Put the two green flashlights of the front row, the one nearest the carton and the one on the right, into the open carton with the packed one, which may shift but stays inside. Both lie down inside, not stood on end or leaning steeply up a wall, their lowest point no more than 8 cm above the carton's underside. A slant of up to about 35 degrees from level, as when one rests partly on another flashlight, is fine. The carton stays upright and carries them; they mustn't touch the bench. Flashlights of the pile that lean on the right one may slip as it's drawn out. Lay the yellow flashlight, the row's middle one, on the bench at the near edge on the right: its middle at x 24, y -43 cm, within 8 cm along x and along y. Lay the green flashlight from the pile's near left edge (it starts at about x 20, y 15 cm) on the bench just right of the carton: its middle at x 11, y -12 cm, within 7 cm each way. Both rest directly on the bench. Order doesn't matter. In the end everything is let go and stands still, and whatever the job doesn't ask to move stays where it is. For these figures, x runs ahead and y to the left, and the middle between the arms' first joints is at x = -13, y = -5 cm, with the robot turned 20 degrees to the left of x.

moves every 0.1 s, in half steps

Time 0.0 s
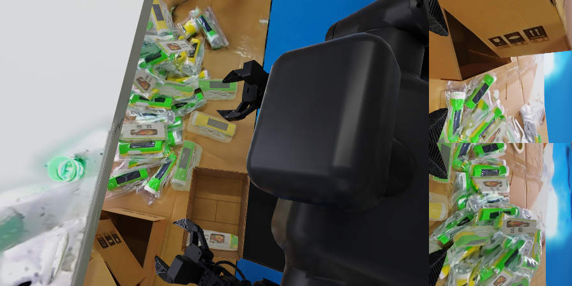C577 R498707335422560514517500598095e626632309 L461706232428558539546498589095e581635179

R501528496495502493468 L503498480
R503558490493504486467 L509496461
R499570490492506484472e476536534 L512496445e498460448
R496568489490506484485e473538544 L513498442e492454435
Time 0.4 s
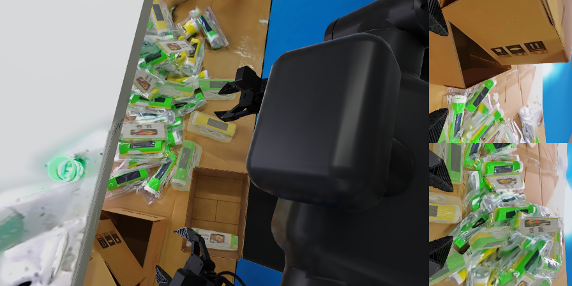C577 R500717334428568514521503598065e623637311 L461704226428557539545496589095e582631174

R496568489492502484500 L514500440
R494542494495502491500 L511502460
R493544492495504491500e476524528 L511500460e489464457
R500562489493506486500e470530534 L510496452e486456448
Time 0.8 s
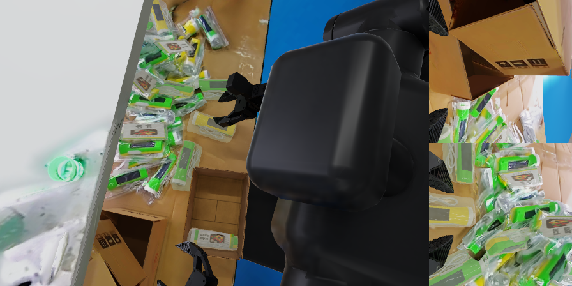C577 R500731332436576512525506597063e617643316 L463703216428557539546497589095e581623166

R500568489492502484500 L515502441
R494544494494502489500 L511502460
R492534496495504493500 L506502481
R495534493495504493500e476518523 L502500495e485486476
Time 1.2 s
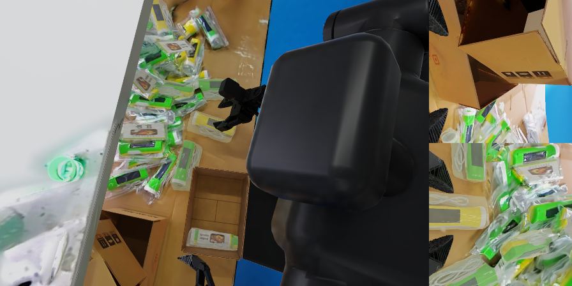C577 R500740330443582509528509596063e612648318 L465703210428558539546498589095e580618162

R499536492495502491500e479514531 Le482486473
R497528499497500492500 L504504501
R497522499 L502504499
R497518497499500496500
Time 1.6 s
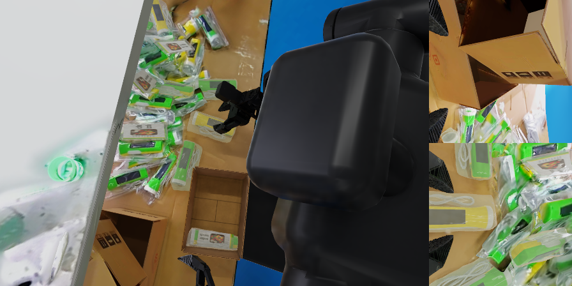C577 R501746330447584508529509595063e608651321 L465703210428558539546498589095e578617159

R500516494498500494500e487506524
R494512496e489506527 Le489494487
R498514501499500498500 Le488492485
R501516497499502496500
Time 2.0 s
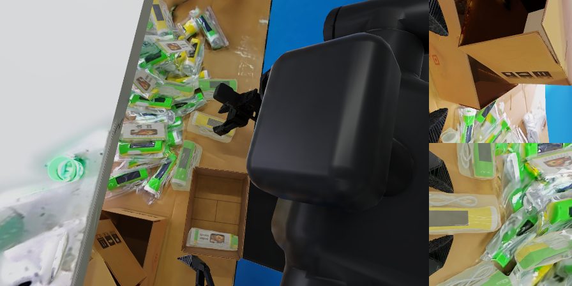C577 R501749329449586508530510595063e607652324 L465703210428558539546498589095e577616158

R499510498
R497504497e495502515
Re497500516
hold
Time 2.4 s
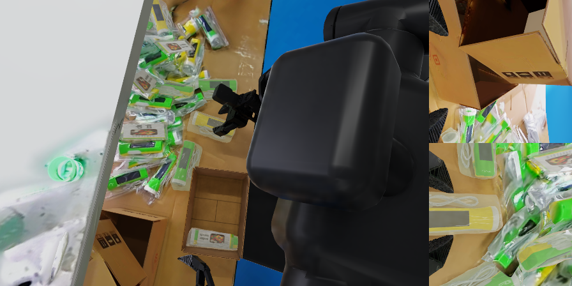C577 R500750329450586507531510595063e606652325 L465704210428558539546498589095e577616157

hold
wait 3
R498520505511500496500
R496538508521498493500
R494526496513498495500
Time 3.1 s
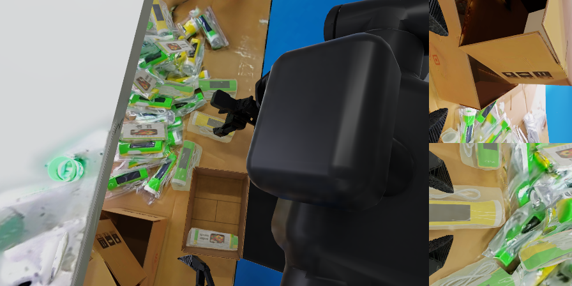C577 R500754330453587515530500595063e603654325 L465704210428558539546498589095e577616157

R494522496
R496524499e486506515
R499526498e488504519
R499520503
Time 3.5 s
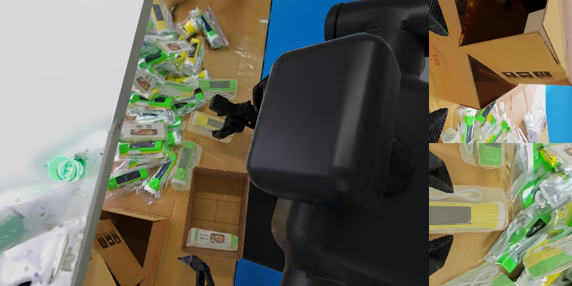C577 R500759330453587516531499595063e601655326 L465704210428558539546498589095e577616157

R499518503
R500516500
R500514500
R499514498e491502512
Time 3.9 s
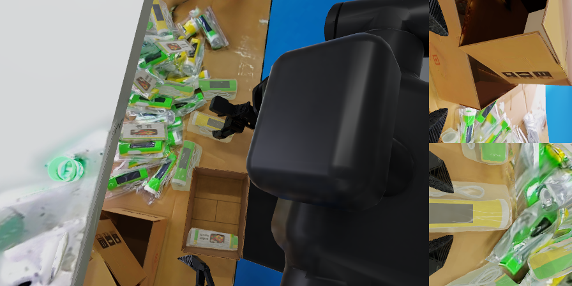C577 R500762330453587516530499595063e599656326 L465704210428558539546498589095e577616157

R497512499e493502515
R499508503500500500464
R499502503500500500464
R500500500500500500472
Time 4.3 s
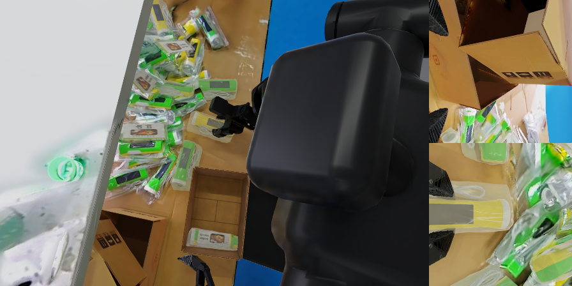C577 R500763330453587516531499595042e599656328 L465704210428558539546498589095e577616157

R500500500500500500485
R500500500500500500486
R500500500500500500486
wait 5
R506472498
R510444499
R521422522
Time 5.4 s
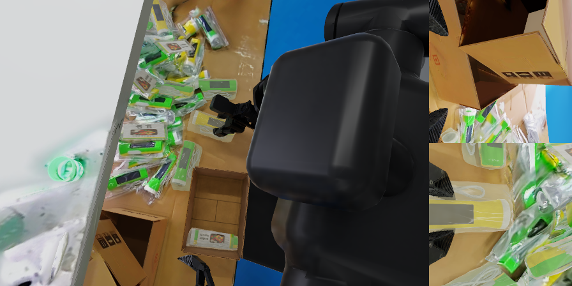C577 R501756330453587515530500595041e602654330 L465704210428558539546498589095e577616157

R531414544
R534444564502498499490
R531476570500496500490
R533492573502496499490
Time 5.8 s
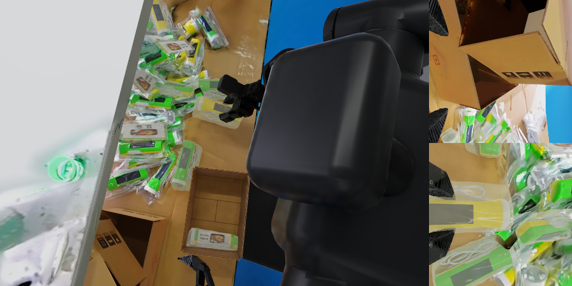C577 R507747341452587514529500596041e609647337 L465704210428558539546498589095e577616157

R531494574
R530500572502496499490
R531502574
R521502548
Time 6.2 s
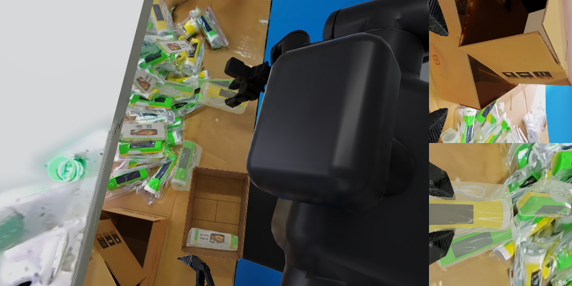C577 R512747355452587514527499596041e611641344 L465704210428558539546498589095e577616157

R521502546
R522502556498498501490
R530502577502496499490
R519500548
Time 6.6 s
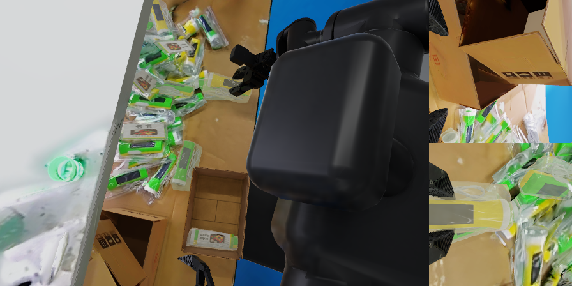C577 R515747365452587513525500597041e612637348 L465704210428558539546498589095e577616157

R521502546
R523502558
R530502577502498499490
R519500546
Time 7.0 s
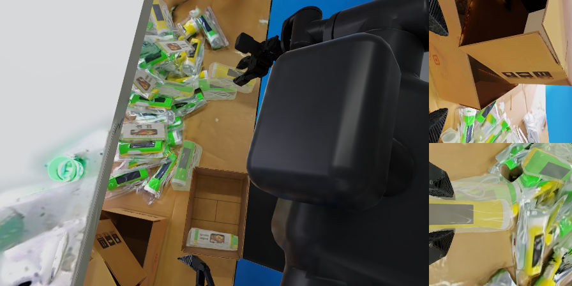C577 R519748375451587512524500597041e612635351 L465704210428558539546498589095e577616157

R519500546
R522500556500498500490
R530502577502498499490
R519500548
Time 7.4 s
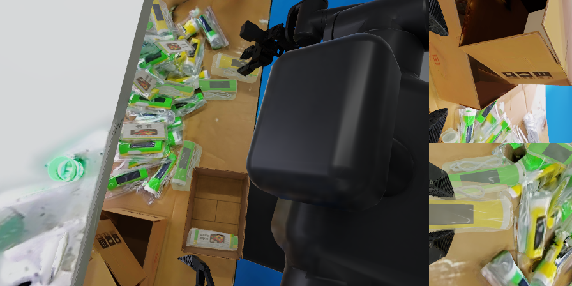C577 R523748386451587511523500597041e612632355 L465704210428558539546498589095e577616157

R518510545501498497490
R518520551500496500490
R521524565e481514507
R510516541
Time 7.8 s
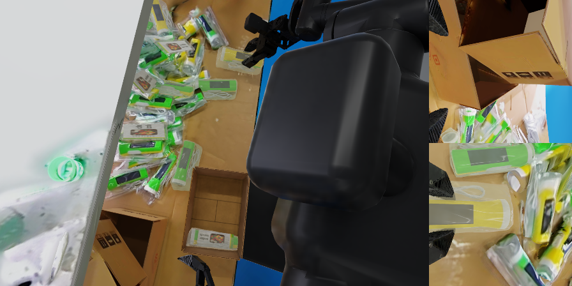C577 R528752396452587511521499598041e609633357 L465704210428558539546498589095e577616157

R501520521
R498528511
R501532508
R498524507
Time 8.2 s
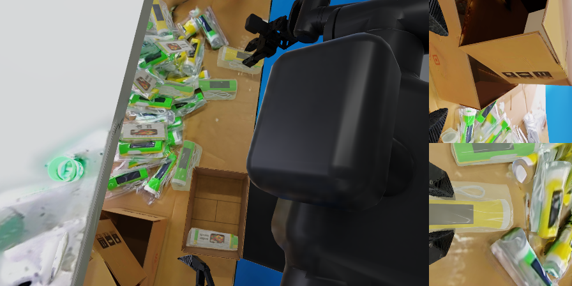C577 R529757399452587511521499598041e606637357 L465704210428558539546498589095e577616157

R496518506
R498516505
R497514503
R497512503
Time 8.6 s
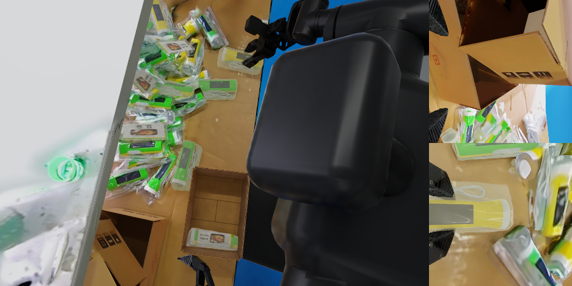C577 R529761400452587511521499598041e604639356 L465704210428558539546498589095e577616157

R497512503
R497512503
R498508501500498500522
R497502499500498500522
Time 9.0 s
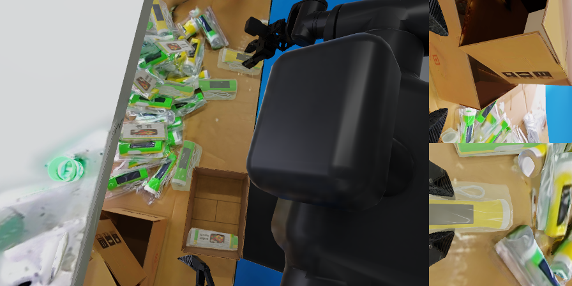C577 R529763400452587511521499598049e602641356 L465704210428558539546498589095e577616157

R496498499500500500518
R497498499500500500507
R496498499
hold
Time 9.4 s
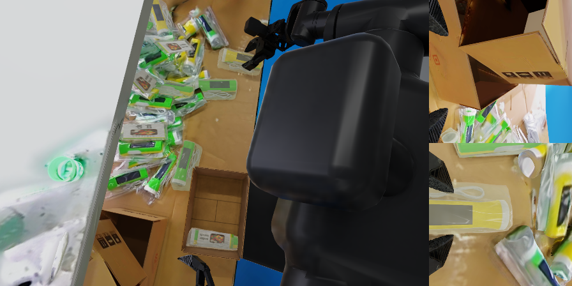C577 R529763400452587511521499598062e602640357 L465704210428558539546498589095e577616157

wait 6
R500472500497500492500
R499446498496500484500
R479430482498492482500
R466436459498488482500
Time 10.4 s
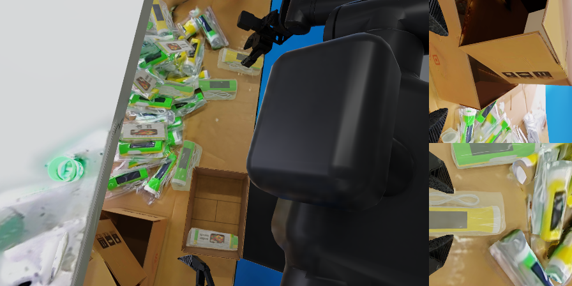C577 R527755398460591508520500598062e604634361 L465704210428558539546498589095e577616157

R454460449499484490500
R449486448501484496500
R454500444499486498500
R448498444500486500500
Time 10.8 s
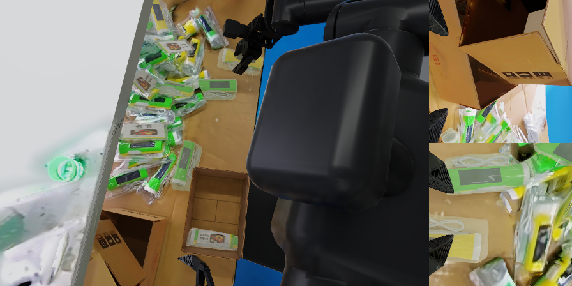C577 R517750386465594504509499600062e600634364 L465704210428558539546498589095e577616157

R451502445499486498500
R449502448499488498500
R465500468500492500500
R471502472499492503500
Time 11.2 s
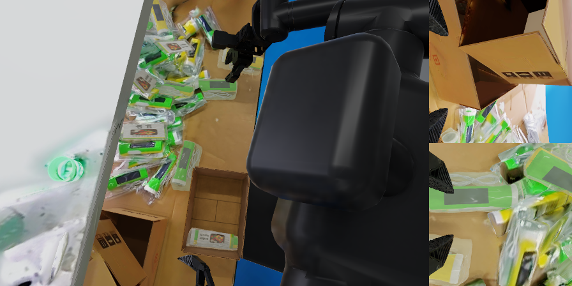C577 R510750378466594501501499600062e595637365 L465704210428558539546497589095e577616157

R478508474500492500500
R477508472498492501500
R481506477498494501500
R487506481500496500500
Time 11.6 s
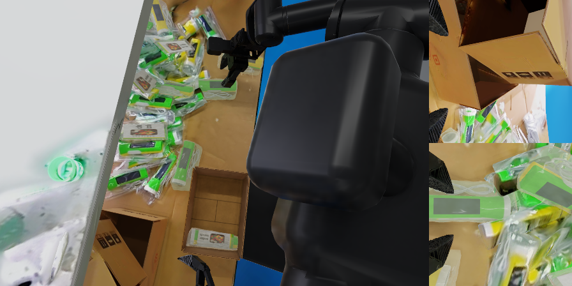C577 R506751374466594499496499600062e593639365 L465704210428558539546497589095e577616157

R490506484500496500500
R491506486
R489504487499496498500
R491506486
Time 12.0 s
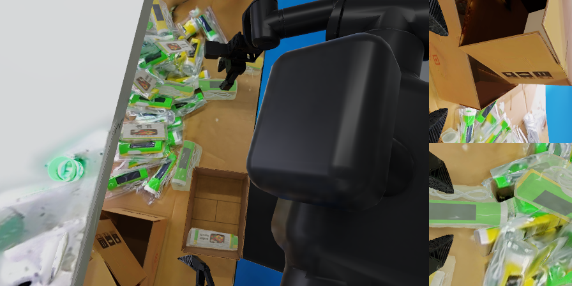C577 R504752371466594498493499600062e591640365 L465704210428558539546497589095e577616157

R490504489498496501500
R497504492
R502504499
R503502501
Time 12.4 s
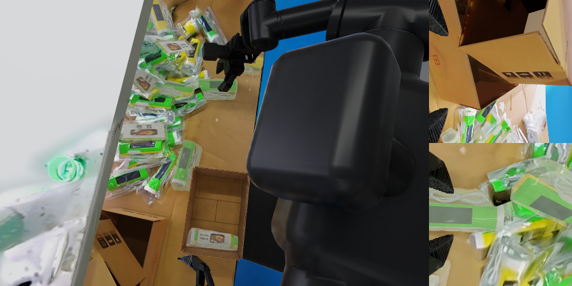C577 R502752370466594497491500600062e590641364 L465704210428558539546497589095e577616157

R504502501
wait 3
R500520500502504499500
R498534501
R494536496498504501500
R493526498
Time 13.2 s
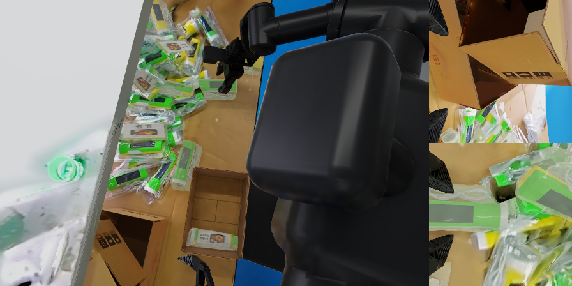C577 R503758371466594499494499600062e588644363 L465704210428558539546497589095e577616157

R493522498500504500500
R494518496
R494516496
R496514499
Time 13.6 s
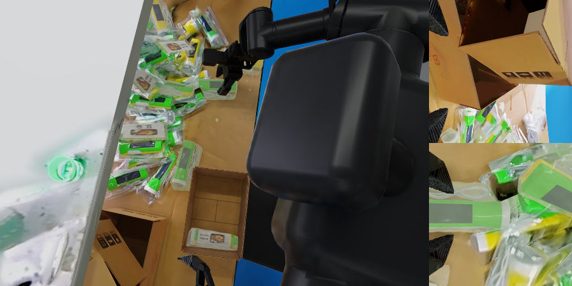C577 R502761371466594499495499600062e587646361 L465704210428558539546497589095e577616157

R495514498498502501500
R495514498
R495510498500502500465
R497504497500502500465
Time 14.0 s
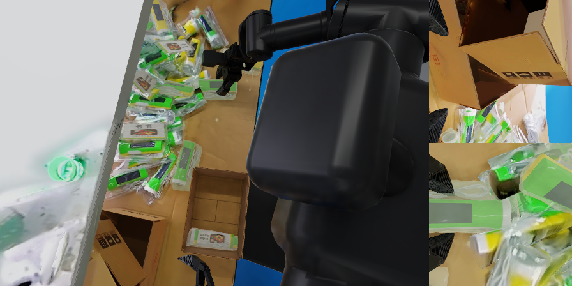C577 R502764371466594499496499600051e585647360 L465704210428558539546497589095e577616157

R497500497500500500472
R497500499500500500480
R497500499500500500480
R497500499500500500480
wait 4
R518500502
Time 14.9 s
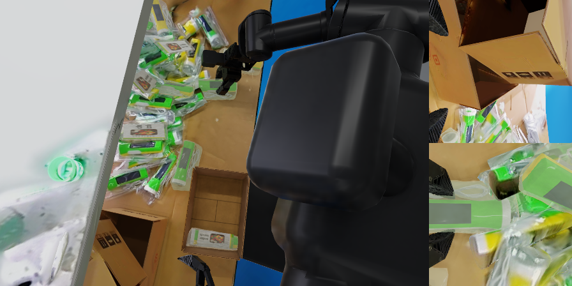C577 R502764371466594499496499600047e586647360 L465704210428558539546497589095e577616157

R536500504
R551500507
R555500510
R553492511
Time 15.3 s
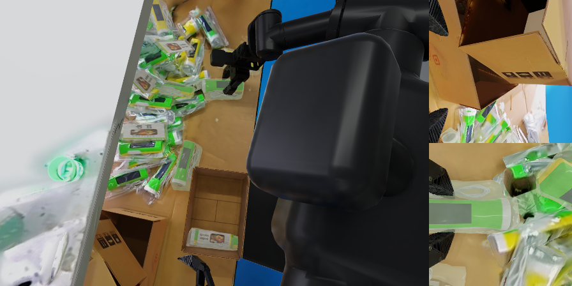C577 R508764371466594499496500600047e591644360 L465704210428558539546497589095e577616157

R551486512
R533450503
R518418496
R492408467501486502490
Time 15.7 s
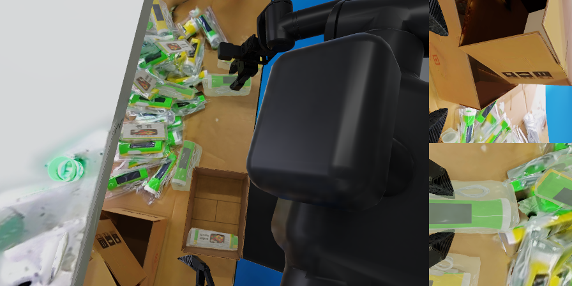C577 R515752371466594499495500600047e598636364 L465704210428558539546497589095e577616157

R484418438500476500490
R474428416500472500490
R465434415501470502490
R462438407499470503490
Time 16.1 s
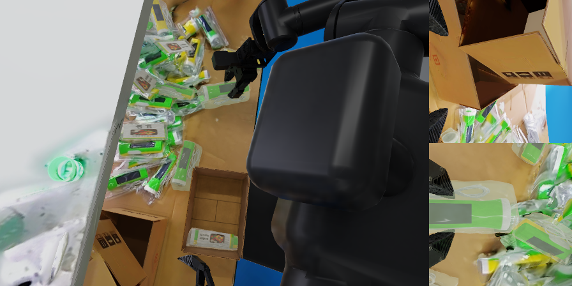C577 R510739354468594492477500597047e597632368 L465704210428558539546497589095e577616157

R459436410501470502490
R457434409501470502490
R452432409499470503490
R452432409499470504490
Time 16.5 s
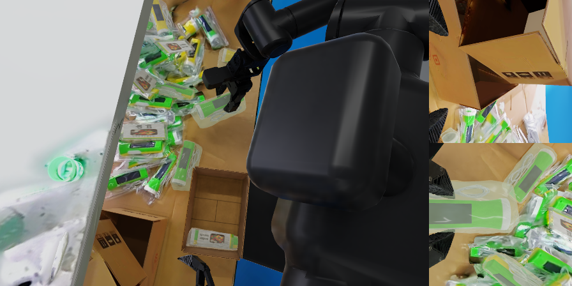C577 R504727336471595486457500590047e589635370 L465704210428558539546497589095e577616157

R450432407499470504490
R451432405498470505490
R447430404498472505490
R453440417498476505490
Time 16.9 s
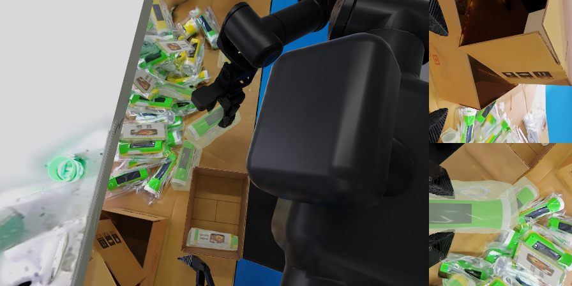C577 R498715318475595480440501580047e575642369 L465704210428558539546497589095e577616157

R455446427498478507490
R472470470501488504490e433484522
R479486501
R493498509
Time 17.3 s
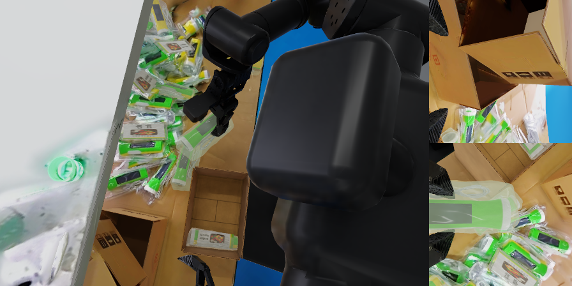C577 R493710311474594478435499576047e564642370 L465704210428558539546497589095e577616157

hold
hold
hold
R503500473500490500490
R506500447500480500490
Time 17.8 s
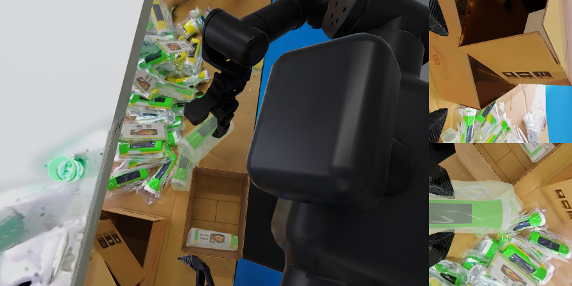C577 R494710308476594477431500573047e561643370 L465704210428558539546497589095e577616157

R506498428500476500490
R503496427501474502490
R500496428499474503490
R502496427498474501490
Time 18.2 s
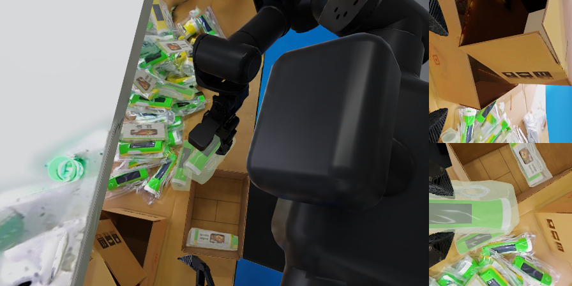C577 R496710293480594473419500559047e549644367 L465704210428558539546497589095e577616157

R503498425500472500490e422496479
R501498425501472502490
R502496427501474502490
R505496424500474500490
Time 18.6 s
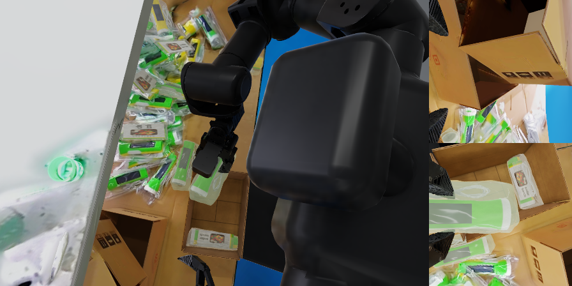C577 R497710278486594470410500543047e536644361 L465704210428558539546497589095e577616157

R503496425501474502490
R503496425499472503490
R507498423498472501490e426478459
R506498428501474502490
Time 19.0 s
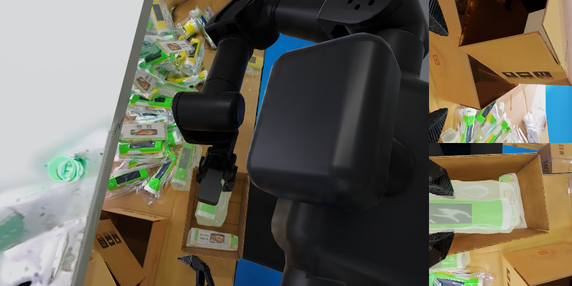C577 R499710263491594467403500526047e522641353 L465704210428558539546497589095e577616157

R500518436501474504490
R501536438501476504490e437466461
R501532468503484503490e451466475
R494542494503494508490
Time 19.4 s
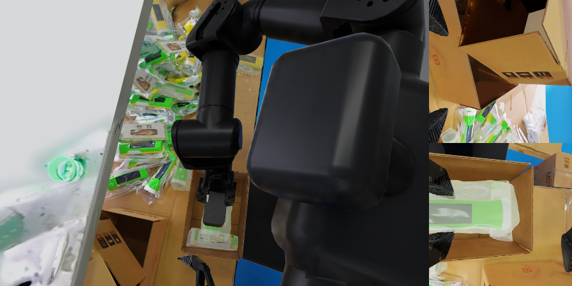C577 R498716253493594466401497513047e512637347 L465704210428558539546497589095e577616157

R489562504503498508490
R503576508504498505490
R503548508
R506546504501500502490
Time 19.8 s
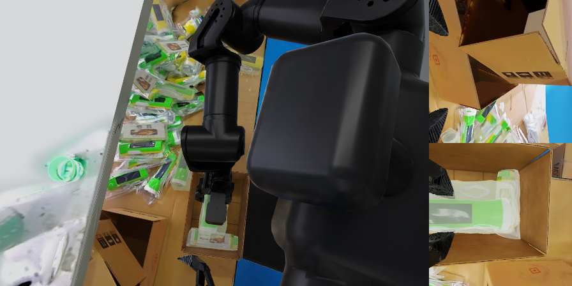C577 R497728254488594467401492513047e513638346 L465704210428558539546497589095e577616157

R498562501500500506490
R503578509502500506490
R510550505
R506550504503500501490
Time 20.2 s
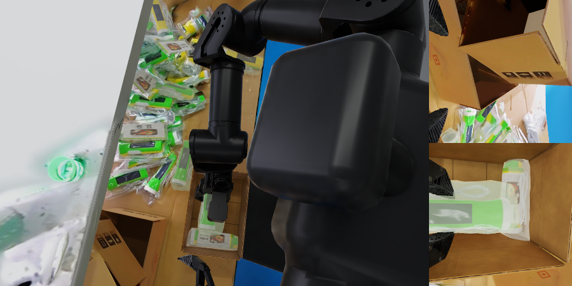C577 R495739255484593468402488513047e515641345 L465704210428558539546497589095e577616157

R498562501
R506570504501500502490
R508548504e524526491
R509540501e523524492
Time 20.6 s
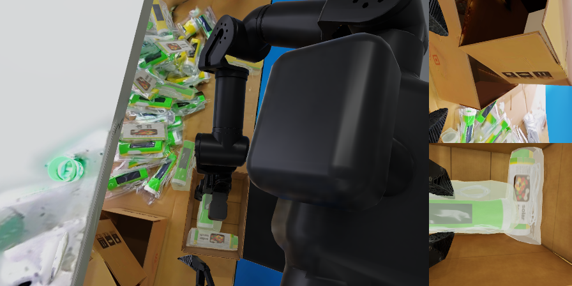C577 R494750256482593468402485512047e517644343 L465704210428558539546497589095e577616157

R506540498
R503538503
R506530500
R506524498
